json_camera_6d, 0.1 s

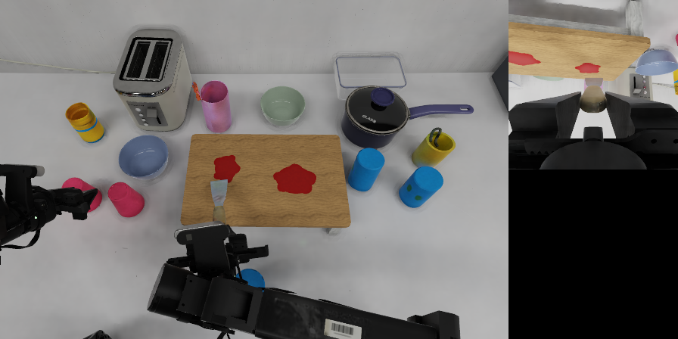R -66 118 605, -6 -42 90, -99 12 -1, 28. L -358 47 655, 27 -28 92, -96 -4 27, 55. Camera 789, -1 -47 -88
{"right": {"position": [-0.066, 0.118, 0.605], "rotation": [0.107, 0.899, 0.426, -0.992, 0.124, -0.012], "gripper": 0.028}, "left": {"position": [-0.358, 0.047, 0.655], "rotation": [0.041, 0.960, 0.278, -0.961, -0.038, 0.274], "gripper": 0.055}}

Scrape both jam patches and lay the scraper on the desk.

{"right": {"position": [-0.072, 0.121, 0.610], "rotation": [0.076, 0.917, 0.392, -0.997, 0.074, 0.020], "gripper": 0.000}, "left": {"position": [-0.382, 0.041, 0.654], "rotation": [-0.030, 0.916, 0.401, -0.964, -0.132, 0.230], "gripper": 0.056}}
